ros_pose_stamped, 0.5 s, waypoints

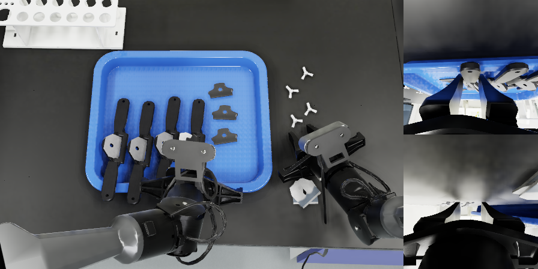R 310 -186 16, 80 34 -49, -42 91 -5, 31. L 226 20 41, 62 -7 -78, 9 100 -2, 23. Camera -3 0 846, 35 0 -94, 1 -100 0
right_pose: {position: {x: 0.3096, y: -0.1864, z: 0.0165}, orientation: {x: -0.195, y: 0.842, z: 0.088, w: 0.496}}
right_gripper: {position: 0.0308}
left_pose: {position: {x: 0.2263, y: 0.0195, z: 0.0408}, orientation: {x: 0.039, y: 0.944, z: -0.024, w: 0.327}}
left_gripper: {position: 0.0235}

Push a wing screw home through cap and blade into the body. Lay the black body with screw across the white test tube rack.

right_pose: {position: {x: 0.3182, y: -0.1813, z: 0.0367}, orientation: {x: -0.187, y: 0.820, z: 0.097, w: 0.532}}
right_gripper: {position: 0.0316}
left_pose: {position: {x: 0.2263, y: 0.0195, z: 0.0408}, orientation: {x: 0.040, y: 0.944, z: -0.024, w: 0.328}}
left_gripper: {position: 0.0000}
